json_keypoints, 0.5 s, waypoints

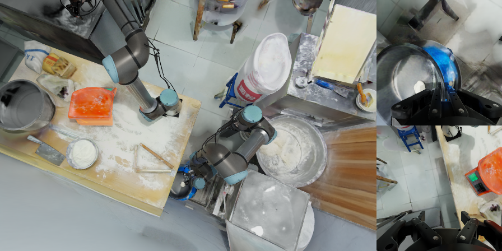R -326 -801 439, 0 0 -100, 92 -39 0, 88. L 526 -13 -223, 7 -17 -98, -53 83 -18, 11. Camera 350 -71 1379, -16 -3 -99, -20 98 0
{"right": {"points": [-325.8, -801.1, 559.1, -375.2, -779.5, 439.1, -276.3, -821.8, 439.0]}, "left": {"points": [518.0, 6.5, -105.4, 518.1, -0.8, -226.2, 534.4, -26.2, -220.8]}}

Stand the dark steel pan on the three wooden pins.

{"right": {"points": [-325.7, -800.7, 558.4, -375.2, -779.1, 438.4, -276.2, -821.4, 438.3]}, "left": {"points": [525.9, 123.0, -32.6, 537.3, 105.5, -151.2, 547.7, 88.9, -146.1]}}
